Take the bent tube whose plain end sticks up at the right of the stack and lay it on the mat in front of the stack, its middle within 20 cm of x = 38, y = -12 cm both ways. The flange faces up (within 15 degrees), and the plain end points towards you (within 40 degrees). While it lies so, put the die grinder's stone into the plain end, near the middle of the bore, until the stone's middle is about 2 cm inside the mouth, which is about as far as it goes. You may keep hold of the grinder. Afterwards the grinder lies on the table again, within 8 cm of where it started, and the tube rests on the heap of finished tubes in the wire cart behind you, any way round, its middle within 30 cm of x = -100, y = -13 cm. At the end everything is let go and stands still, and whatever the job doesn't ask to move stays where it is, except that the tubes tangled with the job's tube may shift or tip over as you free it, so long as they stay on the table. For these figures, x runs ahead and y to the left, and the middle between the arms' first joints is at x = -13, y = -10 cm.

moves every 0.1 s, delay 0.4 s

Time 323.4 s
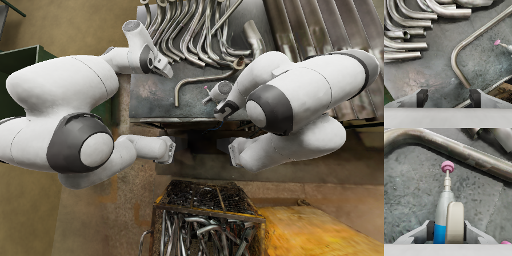C581 R522706334488597523585498553032e553565277 L439658357501600499583499445061e424554252

R497506502 L529518529501516503500
R498506501 L533520529501517503500
R498505500 L530518526501516503500
R499504499502500502514 L535520525500516503500
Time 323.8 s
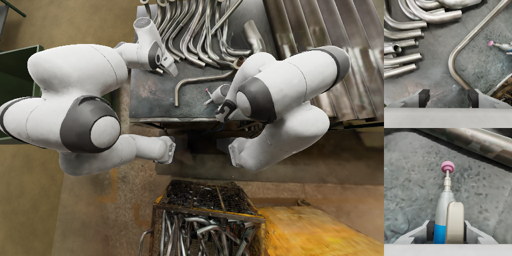C581 R525714333487597521584500554032e550570284 L446663364500600498574498432060e427556262

R499503499 L537522524500517503500
L535520522500516503500
R500502498 L538522521501516503500
R501503496 L540523520501516503500
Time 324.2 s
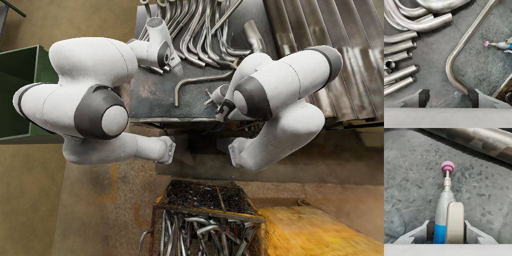C581 R524716334486597521584500554032e549572286 L455668369498600498563499422060e430558270

R501503495 L538521518501514503500
R502503495500501500510 L540522517500514503500
R502502494500501500510 L542523516500515503500
R502500496500501500506 L539521516500514503500
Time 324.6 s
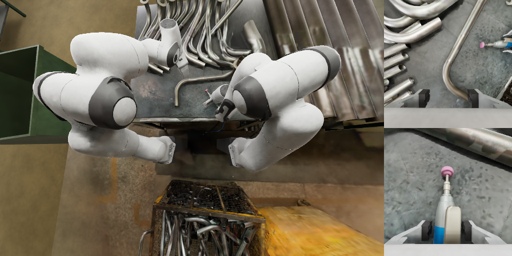C581 R524715335485596523584500554045e549572286 L466673372496600497551500414060e433561277

R504484493 L541522515500514503500
R506469491 L542523515500515503500
R508461490 L539521515500514503500
R512451486 L539521514500514503500
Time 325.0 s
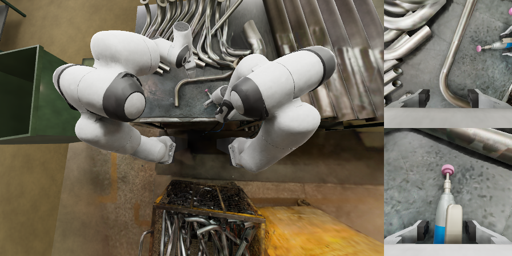C581 R524716334485596523584500554055e548573286 L477679374493600497539500408060e438565283

R517445482 L538521514500513503500
R520444480 L537520514500513503500
R519454483 L529516512500510503500
R520459485 L525514512500509503500
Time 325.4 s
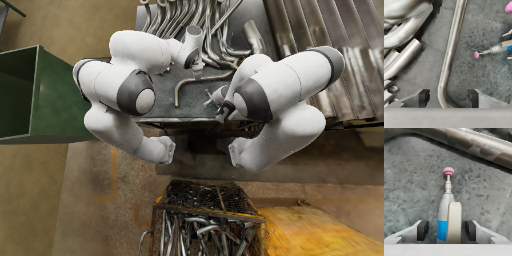C581 R524712333484596524584500554055e550570283 L489685375491600498527500404060e443570289

R520468486502502497500 L521512511500508502500
R515478488502502497500 L515508511500506502500
R511486491501502497500 L510505509500504502500
R508491493500502497500 L506503509500503502500
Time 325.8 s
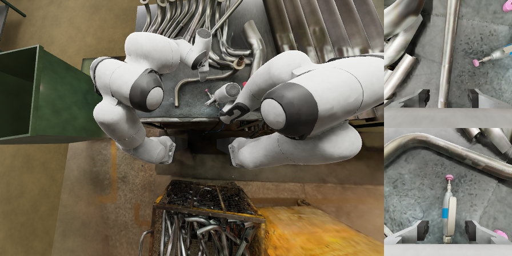C581 R527700329483596524583501555055e562561272 L498690376489599498516500401060e447575294

R506494496500502497500 L504501508500503502500
R506495497500502497500 L503501507501503501500
R507494498500502497500 L503501507
R506494499500502497500 L503502505
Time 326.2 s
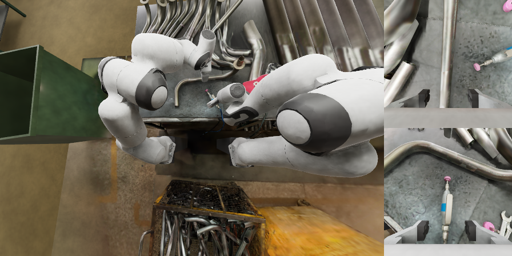C581 R529694327483595526584500555055e566558265 L502692377488599498513500401060e449577296

R505494499 L503502504
R503496499 L502502502
R501498498
hold
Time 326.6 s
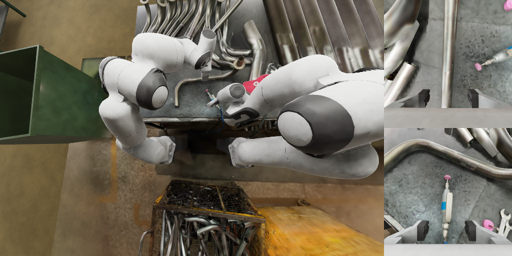C581 R530694326484595525584500554055e567557263 L502692378488599499511500401060e450578296

R499502499
R499502500
R499502501
R499502501
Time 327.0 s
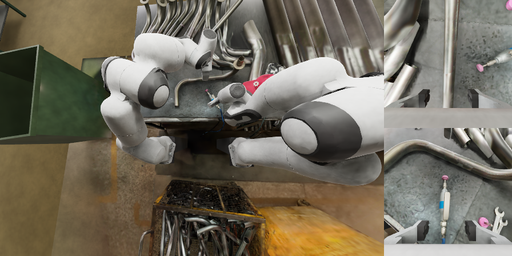C581 R531692326486596526585498553055e567556260 L503693379488599499510500400060e450579297

R499502501
R499502501
R499502501
R499502501
R499502501 L504513499499502501500
R499502501 L509527499499504501500
R499502501 L511532499499504501500
R499502501 L511543501499504501500
R498501502 L510550504500503500500
R498500502 L507542506
R498499502 L503539507501501499496
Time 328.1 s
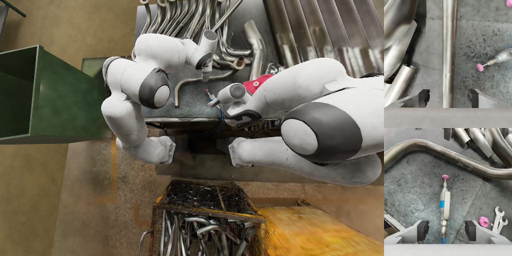C581 R531693326486596526585498553055e567556260 L503695378486599499508500400060e451580298

R499499503 L501534508
R499499502 L500527508
L499523507
L500516507503499499488
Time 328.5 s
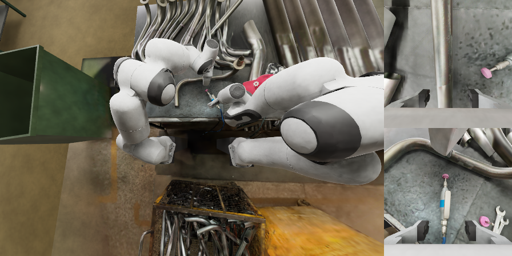C581 R531693326486596525585498553055e567556261 L505707377485599497504498400060e454586302

L501510506503499499488
L501507503502499500494
L502508499
L502507500
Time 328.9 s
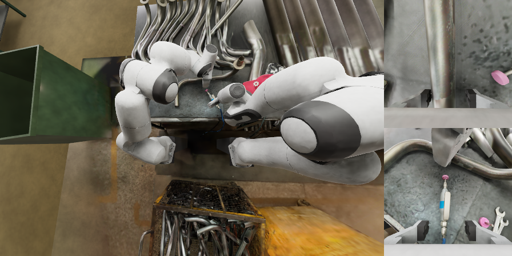C581 R531693326486596526585498553055e567556261 L505714377485599497503498400051e455590305

L502507500
L502507500
L502506500500499500487
L501504500500499500486
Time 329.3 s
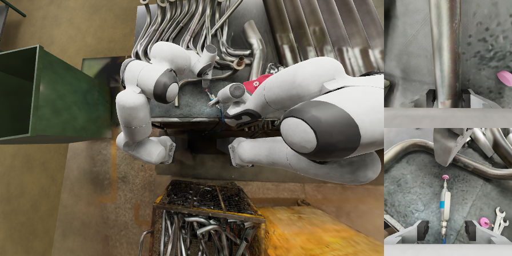C581 R531693326486596526585498553055e567556261 L505714379486599499503499400040e455591305

L501500498500499500488
L501500498500499500489
L501500498500499500489
L500494498
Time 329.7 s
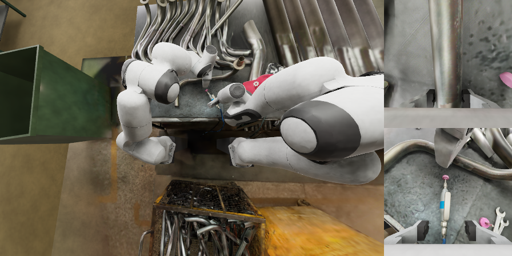C581 R531693326486596526585498553055e567556261 L505715379485599499503500400039e456591305

L499489498
L498471497
L496454496
L493431496
L491408495
L492413495
L493427494
L491424491499500497490
L489418490498500497490
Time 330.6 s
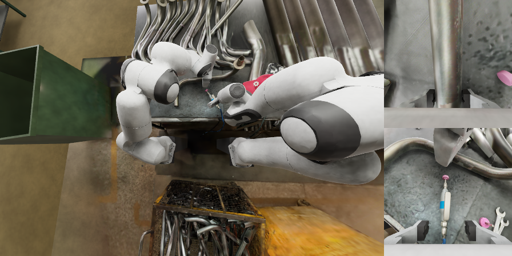C581 R531693326486596526585498553055e567557261 L504712379484599499504499400039e455590304

L490428491498500496490
L492439493499500496490
L494454492499501496490
L495466491498501497490
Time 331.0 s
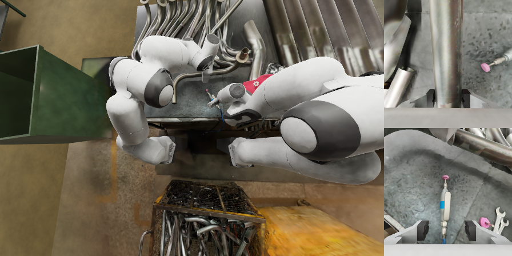C581 R531693326486596526585498553055e567557261 L503697379482598500504501400039e452582299

L496472492498501497490
L497471493498501496490
L497470497499501497490
L497471499
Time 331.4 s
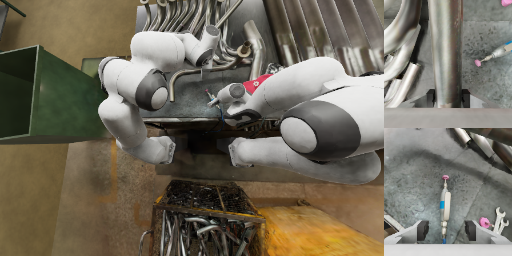C581 R531693326486596526585498553055e567557261 L502687379483598501505502400039e450577295

L498477501
L500486501
L502496500
L502504500
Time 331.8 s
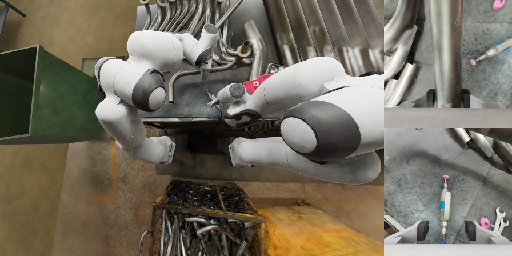C581 R531693326486596526585498553055e567557261 L501685377485599498504498400039e448575294

L502508501
L502507503
L503505505
L503503506
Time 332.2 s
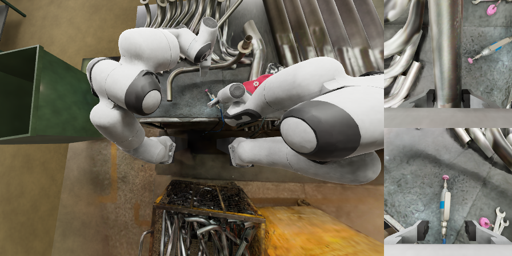C581 R531693326486596526585498553055e567557261 L501678377485599499504500400039e446572291

L504502506
L503501506
L503500505
L502500504
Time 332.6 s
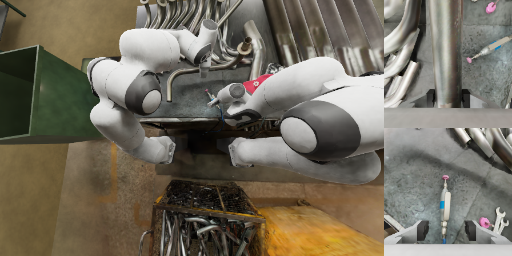C581 R531693326486596526585498553055e567557261 L500680376485599498504499400039e447572291

L501500502
hold
hold
hold
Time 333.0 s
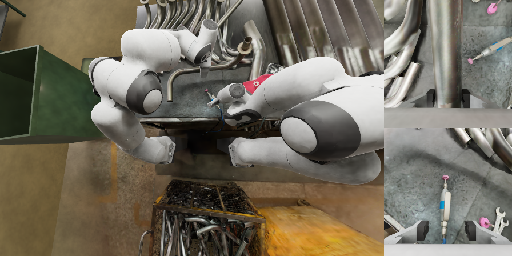C581 R531693326486596526585498553055e567557261 L501680377486599499504499400039e447573292

hold
L494498502501498501490e499498498
L480494509502494502490e496496497
L458487519504487503490e491493495
L430477529506480505490e484489491
L401465536509472507490e477483486
